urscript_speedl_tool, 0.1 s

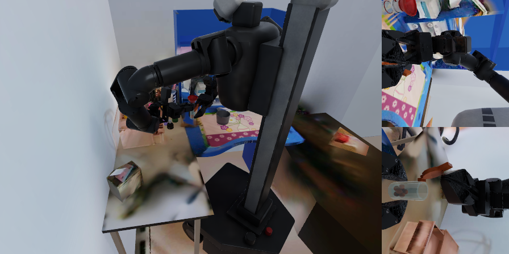R 9 649 1020, -56 31 -77, -81 1 59, 30. L 15 571 1003, 77 14 63, 63 0 -77, 0. Camera 795, 0 58 81, 100 0 0

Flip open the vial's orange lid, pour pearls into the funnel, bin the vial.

speedl(in_tool([-0.009, -0.010, 0.001, 0.02, -0.01, 0.02]), a=5) # right
rq_move(255) # right
speedl(in_tool([-0.004, 0.023, 0.001, 0.00, 0.00, 0.00]), a=5) # left
rq_move(255) # left
